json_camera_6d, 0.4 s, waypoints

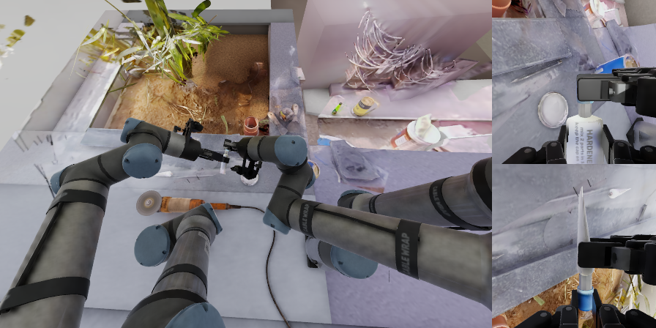R -70 -66 625, -61 -11 79, -76 -21 -62, 17. L -88 -17 625, 75 24 61, 61 11 -79, 39. Camera 764, -2 -39 -92
{"right": {"position": [-0.070, -0.066, 0.625], "rotation": [-0.230, 0.972, -0.043, -0.759, -0.207, -0.618], "gripper": 0.017}, "left": {"position": [-0.088, -0.017, 0.625], "rotation": [0.263, -0.963, 0.062, 0.606, 0.115, -0.787], "gripper": 0.039}}

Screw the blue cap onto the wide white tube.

{"right": {"position": [-0.071, -0.061, 0.625], "rotation": [-0.232, 0.972, -0.043, -0.758, -0.208, -0.618], "gripper": 0.000}, "left": {"position": [-0.088, -0.017, 0.625], "rotation": [0.264, -0.963, 0.063, 0.606, 0.115, -0.787], "gripper": 0.000}}
